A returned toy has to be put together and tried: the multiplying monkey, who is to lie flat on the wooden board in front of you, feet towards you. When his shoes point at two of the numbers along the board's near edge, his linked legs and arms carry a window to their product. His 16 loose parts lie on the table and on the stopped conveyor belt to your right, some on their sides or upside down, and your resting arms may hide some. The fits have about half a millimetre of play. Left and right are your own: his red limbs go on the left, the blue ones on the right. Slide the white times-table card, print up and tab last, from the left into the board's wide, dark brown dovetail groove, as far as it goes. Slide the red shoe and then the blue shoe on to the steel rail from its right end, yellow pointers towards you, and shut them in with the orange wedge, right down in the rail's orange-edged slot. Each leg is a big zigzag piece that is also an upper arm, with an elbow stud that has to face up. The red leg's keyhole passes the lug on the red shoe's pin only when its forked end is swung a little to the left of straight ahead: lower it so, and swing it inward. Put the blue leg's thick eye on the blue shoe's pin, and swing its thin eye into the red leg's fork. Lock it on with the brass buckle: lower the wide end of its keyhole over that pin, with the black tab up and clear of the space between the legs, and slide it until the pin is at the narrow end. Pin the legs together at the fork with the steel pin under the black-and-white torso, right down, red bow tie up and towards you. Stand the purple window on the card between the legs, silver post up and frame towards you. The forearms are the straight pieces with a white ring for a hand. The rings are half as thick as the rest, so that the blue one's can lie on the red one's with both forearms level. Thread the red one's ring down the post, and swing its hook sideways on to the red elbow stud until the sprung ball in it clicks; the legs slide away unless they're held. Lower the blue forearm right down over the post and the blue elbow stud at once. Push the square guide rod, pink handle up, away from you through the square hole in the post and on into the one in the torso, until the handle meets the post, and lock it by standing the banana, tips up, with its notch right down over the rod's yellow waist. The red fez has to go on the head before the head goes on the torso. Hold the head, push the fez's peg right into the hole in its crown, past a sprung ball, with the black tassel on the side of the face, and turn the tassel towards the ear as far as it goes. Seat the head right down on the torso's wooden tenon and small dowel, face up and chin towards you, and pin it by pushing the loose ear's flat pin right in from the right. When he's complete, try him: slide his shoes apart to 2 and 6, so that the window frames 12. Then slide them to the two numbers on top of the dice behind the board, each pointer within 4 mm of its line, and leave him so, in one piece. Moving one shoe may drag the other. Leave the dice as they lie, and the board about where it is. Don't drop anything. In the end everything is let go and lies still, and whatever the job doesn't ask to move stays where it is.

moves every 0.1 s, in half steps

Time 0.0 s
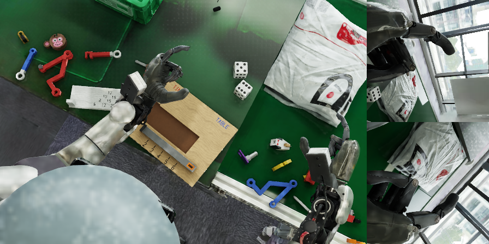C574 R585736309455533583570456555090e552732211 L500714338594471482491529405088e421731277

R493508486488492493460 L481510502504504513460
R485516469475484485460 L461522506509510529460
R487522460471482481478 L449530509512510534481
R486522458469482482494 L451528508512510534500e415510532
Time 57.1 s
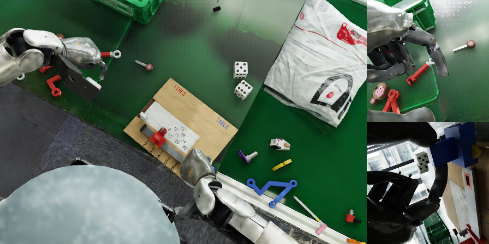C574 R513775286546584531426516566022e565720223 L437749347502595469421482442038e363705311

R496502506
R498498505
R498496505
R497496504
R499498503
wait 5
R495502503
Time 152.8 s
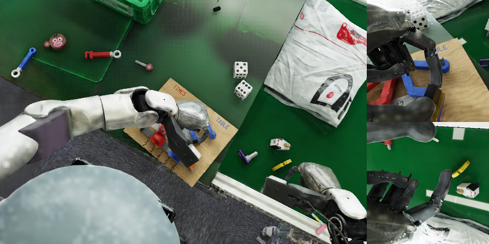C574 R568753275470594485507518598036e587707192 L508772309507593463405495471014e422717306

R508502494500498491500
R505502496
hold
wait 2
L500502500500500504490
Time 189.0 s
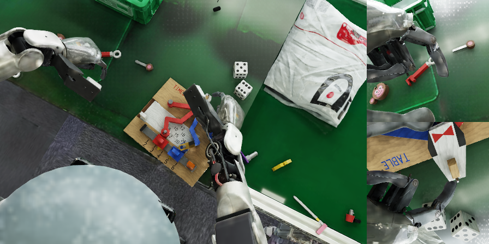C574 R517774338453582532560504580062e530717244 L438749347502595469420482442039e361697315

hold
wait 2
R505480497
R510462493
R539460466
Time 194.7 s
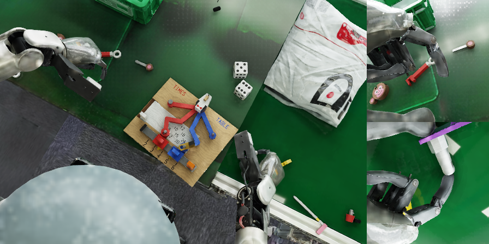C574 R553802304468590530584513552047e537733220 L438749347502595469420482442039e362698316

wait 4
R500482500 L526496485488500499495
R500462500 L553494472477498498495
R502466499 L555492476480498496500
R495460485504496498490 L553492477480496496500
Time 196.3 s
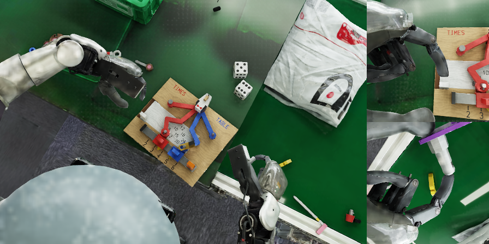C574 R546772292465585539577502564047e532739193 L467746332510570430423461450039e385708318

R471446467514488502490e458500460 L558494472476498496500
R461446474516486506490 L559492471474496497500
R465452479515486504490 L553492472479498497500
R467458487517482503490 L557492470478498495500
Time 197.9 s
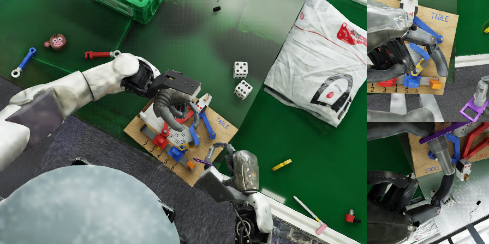C574 R517749295430556545533469589047e533739191 L502743314520522405423444471039e417712314

R476486523515484504490 Le500490509
R481486520513488505490
R473488522516484506490
R472486525515484504490
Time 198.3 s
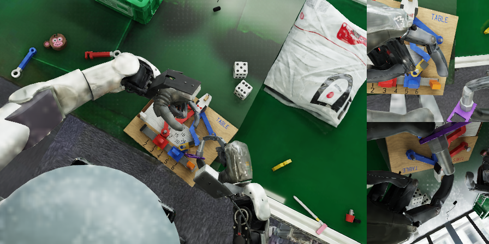C574 R512747298424549542524461589047e534739198 L502743314520523405423444470039e416711314

R485488516508490503490
R488490512508492503490
R486492511508492503490
R485492514508492503490
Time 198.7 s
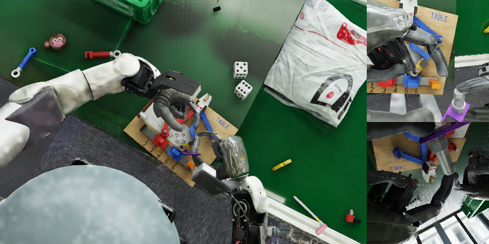C574 R509746300420546539519457588047e535738202 L502743314520523405423444471039e416711315

R488492512508492503490e519496520
R489492510505494502490e521494516
R495494507504494500490
R493494508505494502490
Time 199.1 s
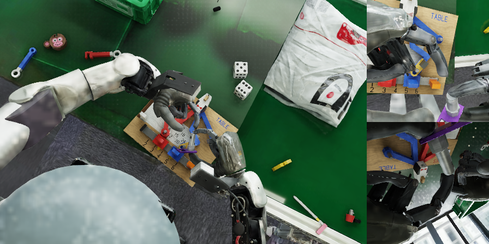C574 R507745302418543537515454588047e537737205 L502743314520523405423444470039e416711315

R494494510505496502490
R493494508
R495494504e515496508 Le501492506
R497496504e516496506 Le501492506
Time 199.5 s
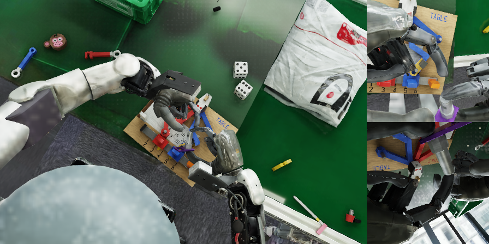C574 R505745303417541537515453587047e538737207 L502743314520522405423444471039e416710315

R505500502
R504498503
hold
hold
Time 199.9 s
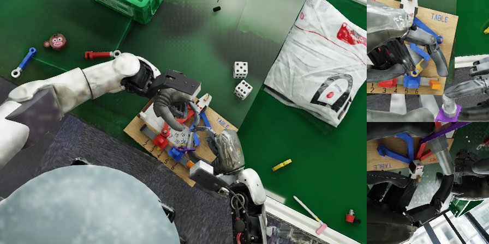C574 R506745303417542537514453587047e539737207 L502743314520523405423444470039e416710315

hold
hold
hold
hold
L504502489500500500493
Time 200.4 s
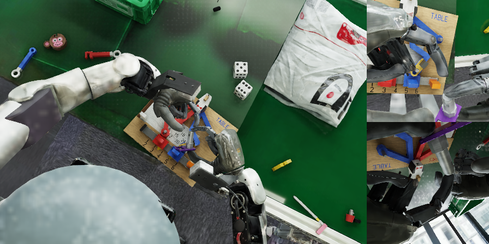C574 R506745303417542537515453587047e539737207 L502743314520523405423444470036e416710315

L506506480500500500493
L503508474
L503508479
L501506484
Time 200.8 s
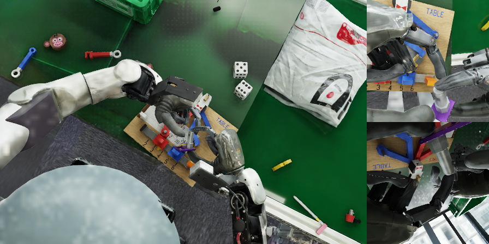C574 R506745303417542537515453587047e539737207 L503743310520523405422444470031e415712314

L502506486
L502506486
L501506488
L500506487e499496503
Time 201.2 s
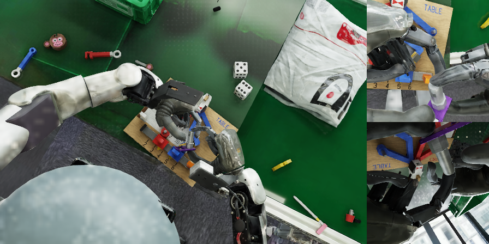C574 R506745303417542537515453587047e539737207 L504744307520522405423444470031e415713313

L502506486e500496504
L499502494
L500500500500502500471
L500500500500502500471
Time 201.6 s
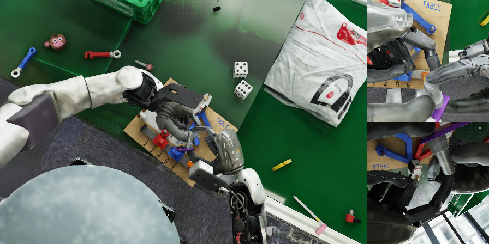C574 R506744303417542537514452587047e539737207 L504745306520522405422444471013e415712314

L500500500500500500491
L500500500500500500491
L500500500500500500491
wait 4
R500500500500500500517
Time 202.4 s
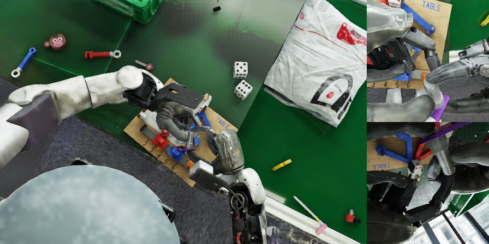C574 R506744303417542537514452587047e539737207 L504745306520523405422444471012e415712314

R500500500500500500517
R500500500500500500513
R496498497502498499505
R496498497
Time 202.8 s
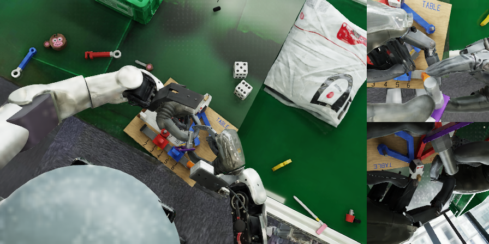C574 R506745303417542537514452587054e540737207 L504744306520522405422444471012e415712314

hold
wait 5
R513494496 L493522519513502496491
R526486490 L488544539526504494491
R528488489 L491538536521504497491
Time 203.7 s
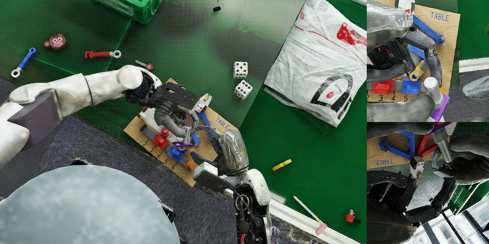C574 R509742302417542537514451586054e542736206 L502751311519532407421449466012e416711315

R534492483496500497500 L492534535522504494491
R543492479494500496500e546492476 L491544540529504491491
R537494484e542492482 L493534532522502494491
R544506481489502486484 L495524522521498498491
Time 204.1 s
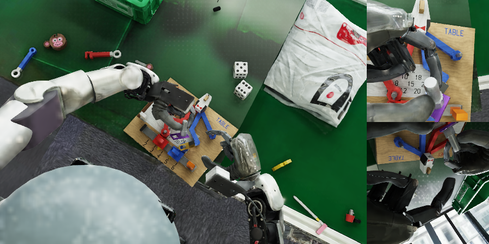C574 R515741299418544536513453588054e548735202 L500758317519545413418458461012e418710315

R557512475479502479484 L495526522528494498491
R552512479483502484494 L491522518521496497491
R552512479484502481500 L492520511520494499491
R558514474478502477500 L495518509527490500491e465524488
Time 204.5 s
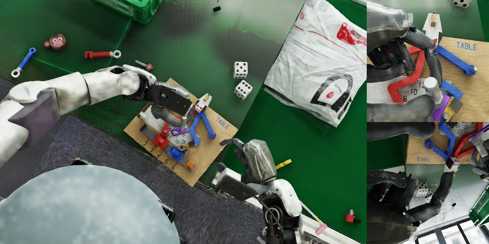C574 R526744293426561528508466594043e557732197 L500763322524562425420469449012e414711315

R550510480485502483500 L494514505520492499491e472524487
R550510480485502483500 L496508500517490498491
R559514476478502477500 L496510502525486501491
R551508482484502481500 L496508500518490500491
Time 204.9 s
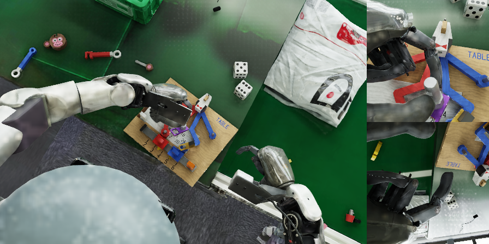C574 R537746289436574520505478597043e565728194 L499765322530573438425478438012e408715313

R549508481484502481500 L496508495518490500491
R558512474479502479500 L498506496525486501491
R550508480485502483500 L497506493516490501491
R551508482484502481500 L497506495516490501491
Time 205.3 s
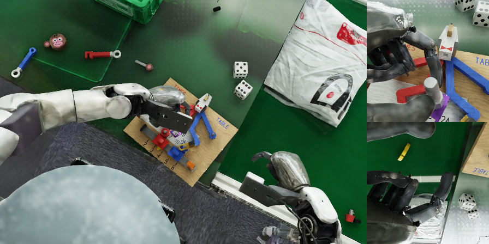C574 R545748285445582512504488599043e571724192 L499766322533580450430486430012e404718311

R557512475478502477500 L498506496525484501491
R549508481483502484500 L498504492518490500491
R545506483486502485500 L497508490516492501491
R549510481482502482500 L499508498521488501491e494522474
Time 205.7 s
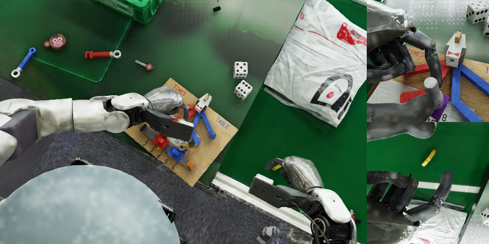C574 R556751280457590499504502600043e576720192 L498767322537588469438499422012e402720308

R549510481484502481500 L498508492516488501492e497524470
R529506491490500489500 L500504491506492499492
R524504490491500491500 L502508495504498498492
R524504490491502491500 L502512499506498499492
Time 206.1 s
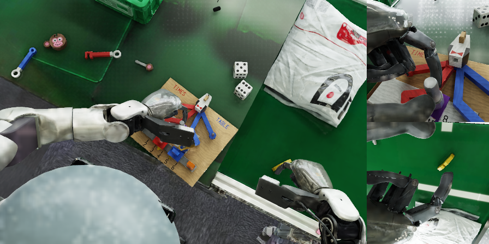C574 R562752277465593492505510599043e579717192 L498769321538589477442504419012e401723304

R527506491491502491500 L501514497504498500492
R521506492492500493500 L502510495503498501492
R517502494495500494500 L501508497504498500492e502512481
R513502496496502495500 L501508497e501514479
